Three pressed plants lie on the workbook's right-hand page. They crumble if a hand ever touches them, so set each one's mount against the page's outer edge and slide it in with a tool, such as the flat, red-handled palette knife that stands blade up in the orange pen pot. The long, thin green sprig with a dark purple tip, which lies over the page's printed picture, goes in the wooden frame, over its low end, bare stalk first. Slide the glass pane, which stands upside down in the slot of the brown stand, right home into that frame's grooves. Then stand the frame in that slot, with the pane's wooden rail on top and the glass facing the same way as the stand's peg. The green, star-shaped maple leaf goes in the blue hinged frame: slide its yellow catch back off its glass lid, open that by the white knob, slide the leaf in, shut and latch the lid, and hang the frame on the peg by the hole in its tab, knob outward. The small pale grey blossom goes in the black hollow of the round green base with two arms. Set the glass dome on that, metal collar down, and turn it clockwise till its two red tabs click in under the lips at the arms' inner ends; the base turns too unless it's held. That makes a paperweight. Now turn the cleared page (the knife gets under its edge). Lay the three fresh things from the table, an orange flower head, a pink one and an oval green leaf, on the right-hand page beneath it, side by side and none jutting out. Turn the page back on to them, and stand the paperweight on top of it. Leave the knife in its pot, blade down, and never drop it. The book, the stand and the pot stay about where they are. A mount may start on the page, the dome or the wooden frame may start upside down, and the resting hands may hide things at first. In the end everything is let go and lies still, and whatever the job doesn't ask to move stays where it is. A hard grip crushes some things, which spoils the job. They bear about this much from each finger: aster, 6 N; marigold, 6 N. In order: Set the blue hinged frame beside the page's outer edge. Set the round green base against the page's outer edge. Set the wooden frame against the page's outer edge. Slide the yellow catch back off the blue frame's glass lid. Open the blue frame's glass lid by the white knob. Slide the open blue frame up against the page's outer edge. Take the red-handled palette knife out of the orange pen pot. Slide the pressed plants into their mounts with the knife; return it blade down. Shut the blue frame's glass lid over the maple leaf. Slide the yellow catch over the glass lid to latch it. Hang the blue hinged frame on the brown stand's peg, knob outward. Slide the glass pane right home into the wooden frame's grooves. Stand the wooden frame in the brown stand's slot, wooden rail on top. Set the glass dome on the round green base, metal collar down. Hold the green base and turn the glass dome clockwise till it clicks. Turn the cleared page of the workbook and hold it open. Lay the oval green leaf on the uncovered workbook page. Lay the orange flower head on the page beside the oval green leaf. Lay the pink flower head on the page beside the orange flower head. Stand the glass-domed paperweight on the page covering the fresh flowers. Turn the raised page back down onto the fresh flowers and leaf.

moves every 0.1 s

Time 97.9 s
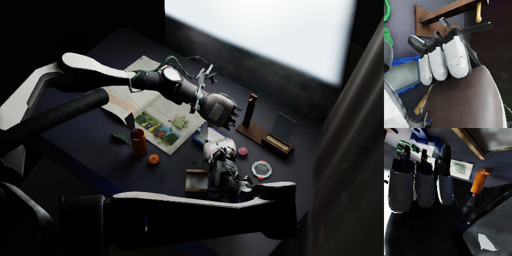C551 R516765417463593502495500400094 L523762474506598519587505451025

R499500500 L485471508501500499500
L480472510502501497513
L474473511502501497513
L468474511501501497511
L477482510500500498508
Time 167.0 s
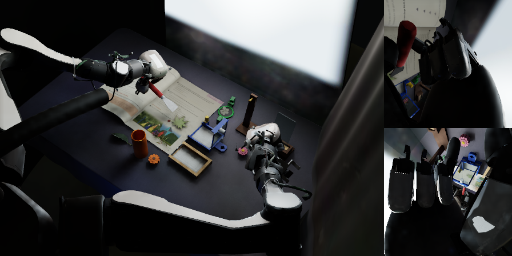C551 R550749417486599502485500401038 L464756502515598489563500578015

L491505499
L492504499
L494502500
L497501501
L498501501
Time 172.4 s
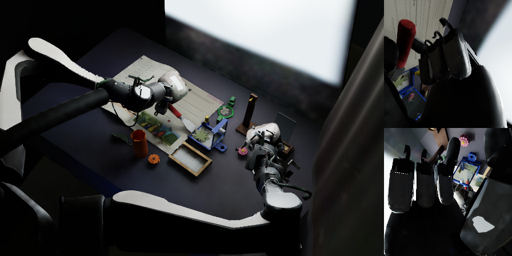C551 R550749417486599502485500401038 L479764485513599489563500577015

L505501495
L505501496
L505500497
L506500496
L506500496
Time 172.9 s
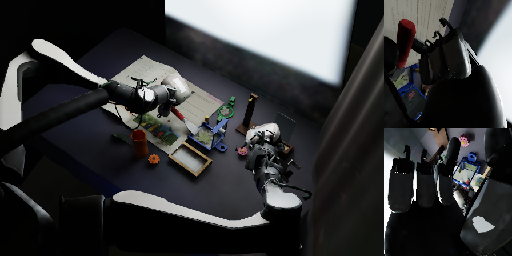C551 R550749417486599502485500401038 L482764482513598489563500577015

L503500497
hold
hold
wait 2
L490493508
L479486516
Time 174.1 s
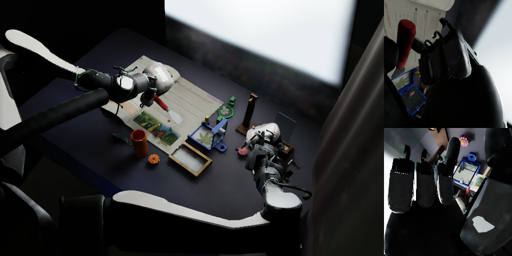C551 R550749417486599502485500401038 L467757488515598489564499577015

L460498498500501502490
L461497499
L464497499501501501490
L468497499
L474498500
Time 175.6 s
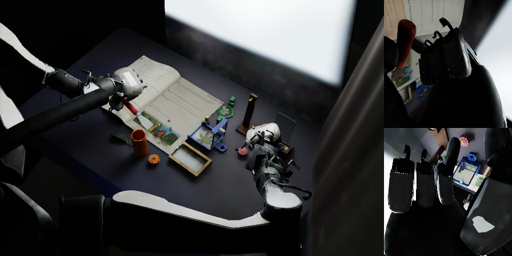C551 R550749417486599502485500401038 L443760486513598488566500575015

L498500500
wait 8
L500504500
L500509500
L501512499
L502513498
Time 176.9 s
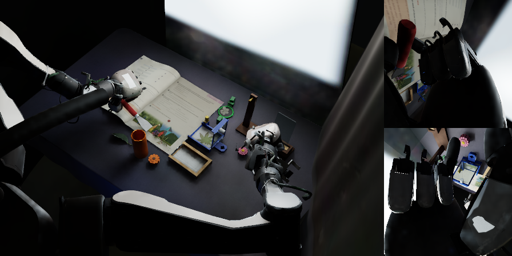C551 R550749417486599502485500401038 L443762486513598488566500575015

L504510497
L506508496
L508505494
L510503490
L511502488
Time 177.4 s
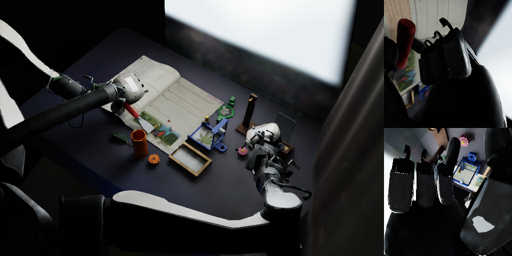C551 R550749417486599502485500401038 L444764485512599491565499576015

L512502488
L513502487
L513502487
L512502488
L510501490
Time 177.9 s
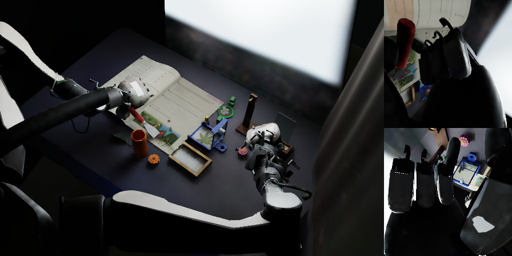C551 R550749417486599502485500401038 L449765480512599490566500575015

L509501491
L508501492
L508501492
L509501492
L507501493
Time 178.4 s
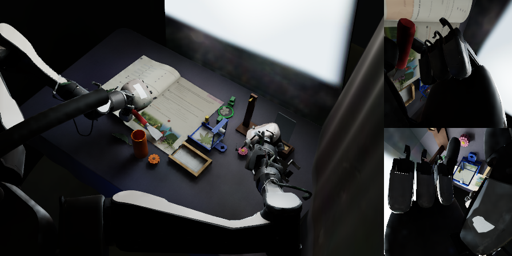C551 R550749417486599502485500401038 L451765478512599490566500576015

L505501495
L503500497
L502500498
L502500498
L502501498
L502500499
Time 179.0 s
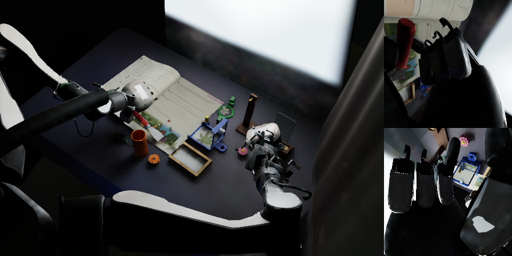C551 R550749417486599502485500401038 L452765477513599489566500575015

hold
hold
hold
hold
L504500499500503500490
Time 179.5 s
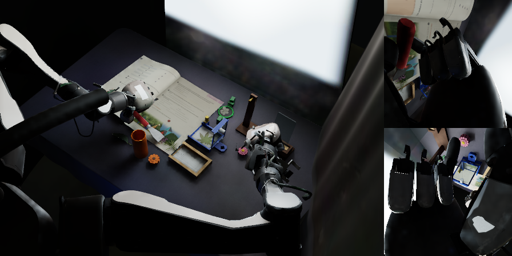C551 R550749417486599502485500401038 L452765477513599489565500576015

L508501497500504500490
L510500497500505500490
L511500496500506500490
L511501498500506500490
L510501499500506500490
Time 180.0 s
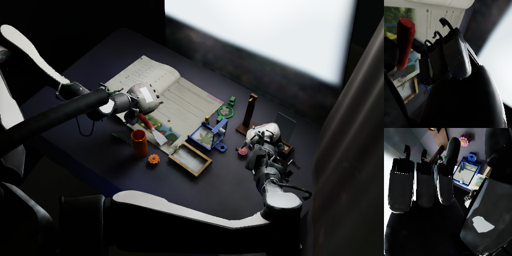C551 R550749417486599502485500401038 L457765475512598487572501569015

L510500499501506500490
L511500499500506500490
L511501499500507500490
L511501499500507500490
L506500500500504500490
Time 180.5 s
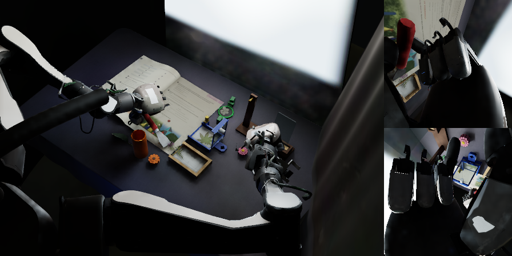C551 R550749417486599502485500401038 L462765474510599487579500561015

L506501499500503500490
L507500499500503500490
L507500498500503500490
L507501498500503500490
L507501498500503500490
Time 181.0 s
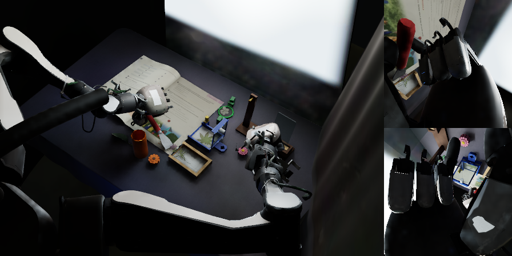C551 R550749417486599502485500401038 L465765473510598485582500558015

L507500499500503500490
L504500500
hold
hold
hold
L503500499
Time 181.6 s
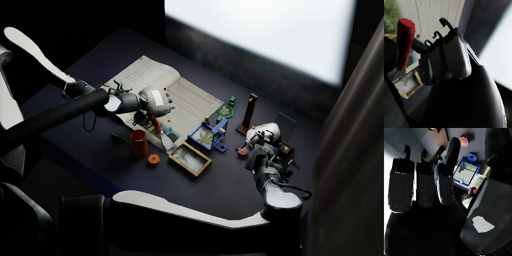C551 R550749417486599502485500401038 L466765473509598485583501556015

L506500496
L508501494
L509501493
L506501495
L505501496
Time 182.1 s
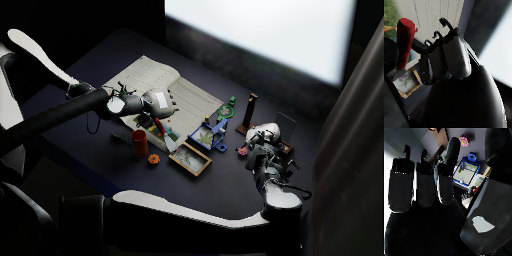C551 R550749417486599502485500401038 L470766471509599485584500555015

L505500497500501500490
L505499498
L505500496
L506500496
L506500496
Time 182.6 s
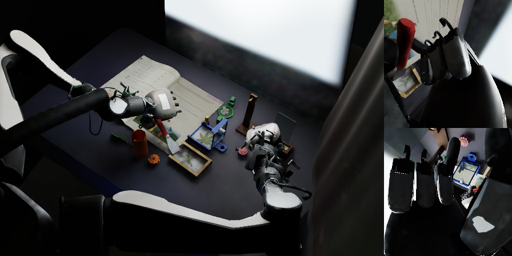C551 R550749417486599502485500401038 L472765469509599486584500554015

L504500498
hold
hold
hold
R492497503501495501500 L496492509
R484494507503490503500 L493484518
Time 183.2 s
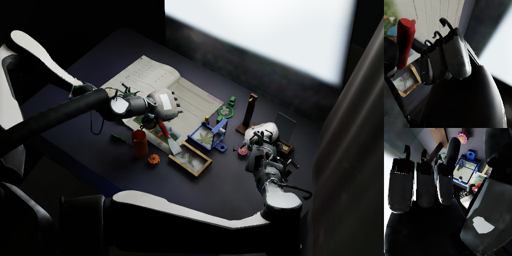C551 R547749417484599503490501401038 L473765469509598484584501553015

R485494507503490502500 L491475525502500500490
R489494506502492501500 L490470530505500501490
R491494505501493501500 L491471527505501501490
R489492507501492501500 L493469514509504501490
R486491509501491501500 L495465504514506503490
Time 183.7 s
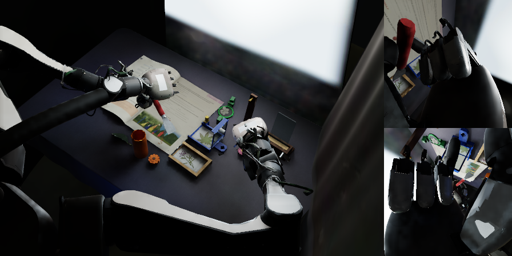C551 R539746420478598502506503400038 L469750481505600497587497550015

R484491510501491501500 L497463495515508503490
R483491511501491501500 L499463491514508502490
R481491511500491500500 L498464492515508503490
R480491512500491499500 L497464493515507503490
R479490513500492498500 L496464494515507503490
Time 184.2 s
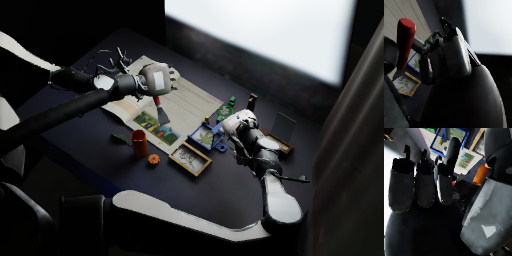C551 R532743424477597497519501402038 L469733478499597525594492534015

R476490513500492499500 L497465493516508503490
R475490513500492498500 L497466492516508503490
R475491513500492497500 L496467491516508503490
R483493509501494497500 L494475485516508503490
R490496505501497499500 L491483479516508503490
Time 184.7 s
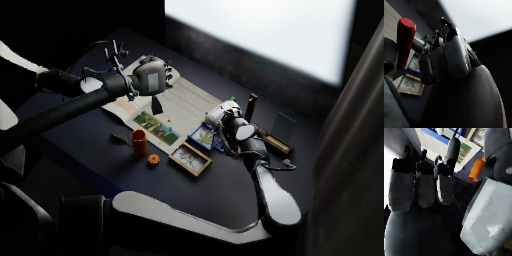C551 R523740428480598493528499404038 L468717474500586552598489518015

R496499501 L489492471517508504490
L487498466516508505490
L487501463516509505490
L488501464516509504490
L492501476510506503490
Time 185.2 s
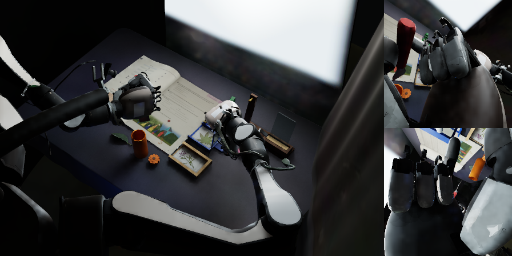C551 R523740428480598493528499404038 L461716460502568573600495503015

L495501478508505502490
L494499480509505502490
L493501480508504502490
L496502482506504502490
L497504486504503501490
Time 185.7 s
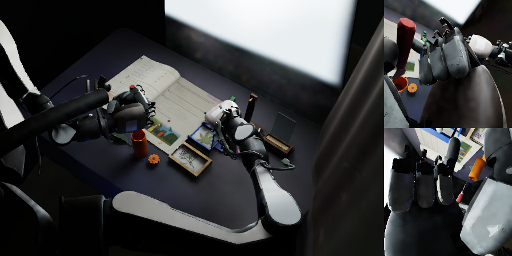C551 R523740428480598493528499404038 L459716452505557582600498495015

L497506490503503501490
L498506491503502501490
L498505492503502501490
L498505492502502500490
L498505493503502501490
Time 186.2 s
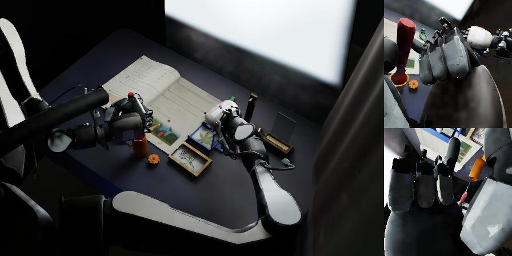C551 R523740428480598493528499404038 L458718448507553584600500491015

L499504495
L499503497
hold
hold
hold
L503501501
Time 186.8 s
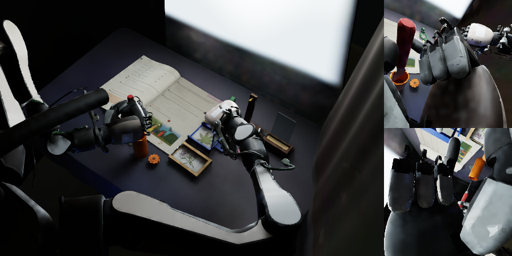C551 R523740428480598493528499404038 L458719447508552585600501491015

L505501503
L504501502
L503503501
L501506500
L501505500
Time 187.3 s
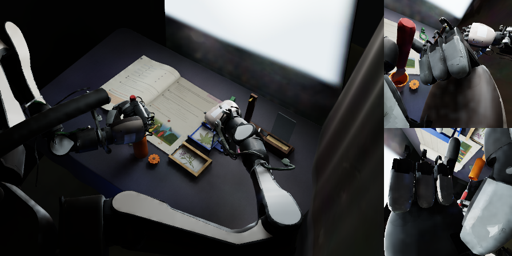C551 R523740428480598493528499404038 L459720448508552585600500491015

L500505500
L500507500
L500506500
L500506499
L500506499
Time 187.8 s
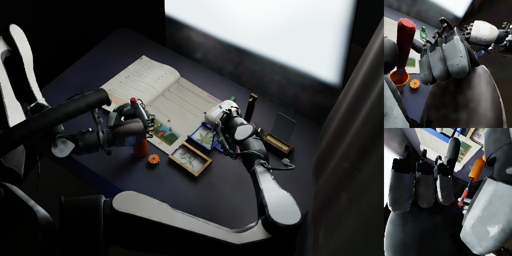C551 R523740428480598493528499404038 L459723448508552585600500491015

L500506500
L500506500
L500507500
L500506499
L500503499
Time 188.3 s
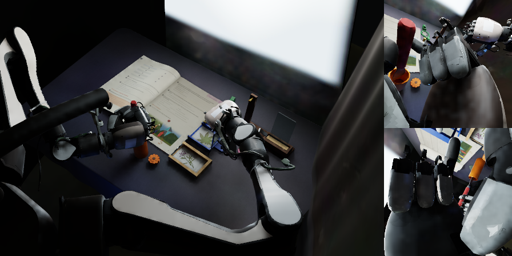C551 R523740428480598493528499404038 L459726448508552585600501491015

hold
hold
hold
L500509500
L500518500
L500524500
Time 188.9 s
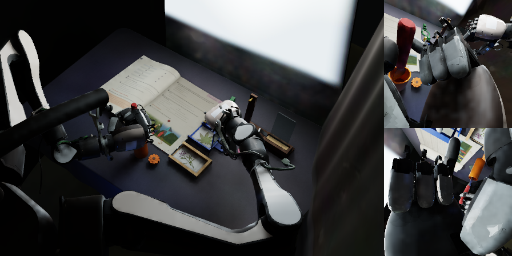C551 R523740428480598493528499404038 L459730448508552585600500491015

L501525499
L501522499
L500519499
L500516499
L501509500
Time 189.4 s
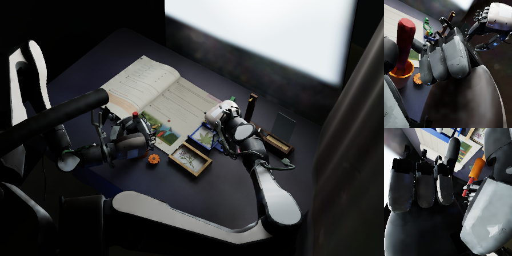C551 R523740428480598493528499404038 L459738448508552585600501491015

L501508500
L500508500
L500509500
L500509499
L500508499
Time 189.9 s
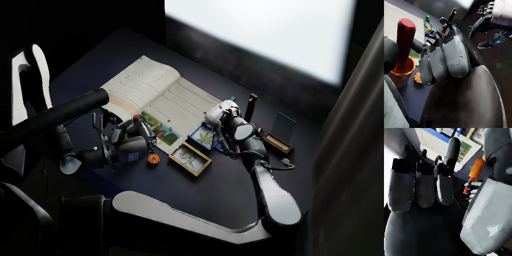C551 R523740428480598493528499404038 L459742448508552585600500491015

L500507500
L500504500500500500540
L500502500500500500540
L500501500500500500537
L499502500500500500526
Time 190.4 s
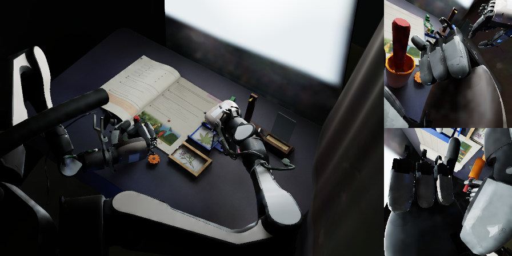C551 R523740428480598493528499404038 L459743448508552585600500491042

L499501500500500500517
L499502500500500501510
L500501500500500501507
L500501500500500500506
L500500500500500500505
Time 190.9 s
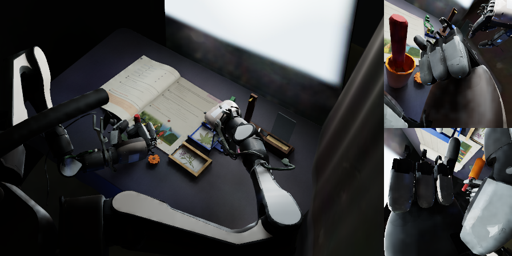C551 R523740428480598493528499404038 L459743448508551585600500490052

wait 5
R501502503502507503500 L499486495
R502503506503514506500 L499472490
R502503503502511504500 L499478491
R502505503502511504500 L500474494499501500500
R501505505504514507500 L500468494500501503500
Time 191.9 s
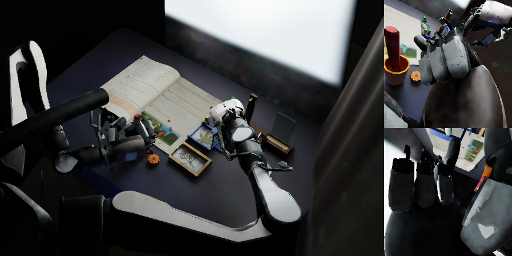C551 R523740431471596502508505400038 L459734444507552585599503490052

R502504503503510504500 L500475496
R502504504505508503500 L502484506501504506508
R501505505506513507500 L503490516502507513508
R503507506507515508500 L502488526503506516511
R502507506508515509500 L503485530503505514510
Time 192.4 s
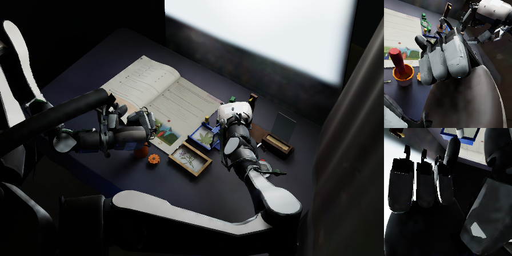C551 R525741434461590520484515402038 L461727449507552585596519481058

R503507506509513508500 L503485532499504512512
R502507507510512509500 L503486533496503510510
R502508507511511509500 L503485534494502507513
R503509507512511509500 L502485534491501504511
R503509506513509509500 L502486533489501502514
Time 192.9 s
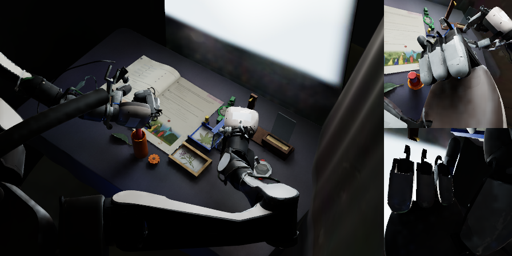C551 R525743438452575546461528413038 L464722461506562578592528471070

R504509507514508509500 L502487532488501500511
R504510507515506509500 L502489530486502498512
R504511507515505508500 L502489529486503498510
R503511507516503507500 L502490526485504496512
R502511507517502507500 L502491525485504496510
